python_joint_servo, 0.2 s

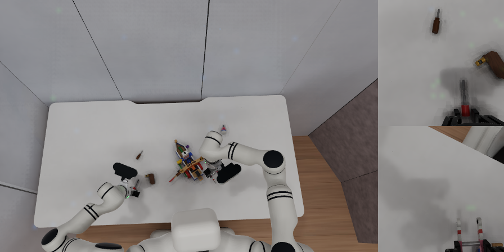R joints 80 98 29 61 88 -78 31, 306 -91 102, -11 -7 -99, -53 85 -1, 36. L joints -12 -85 -52 -102 -40 67 -201, 252 270 17, 16 -5 -99, -39 -92 -2, 23. Camera 68 22 1350, 34 -1 -94, -3 -100 0
right.servo_j([1.405, 1.702, 0.508, 1.058, 1.542, -1.365, 0.540])
right.gripper.move(0.036)
left.servo_j([-0.201, -1.488, -0.915, -1.774, -0.690, 1.166, -3.502])
left.gripper.move(0.023)

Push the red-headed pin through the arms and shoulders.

right.gripper.move(0.020)
left.servo_j([-0.203, -1.498, -0.907, -1.763, -0.681, 1.158, -3.498])
left.gripper.move(0.021)
